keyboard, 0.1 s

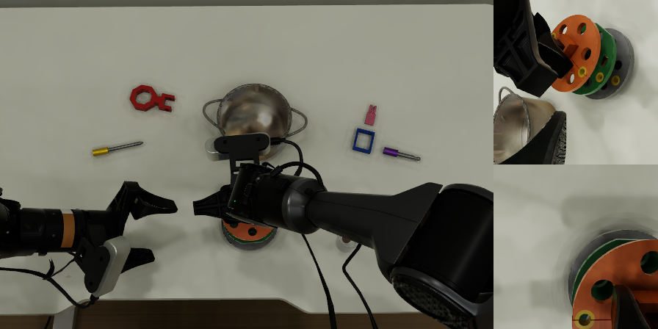R 4 802 254, -4 97 26, 99 0 13, 34. L -134 780 201, 81 57 14, -41 72 -57, 92. Camera 885, 0 93 37, 100 0 0

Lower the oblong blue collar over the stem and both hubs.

R> r7 s1 x1
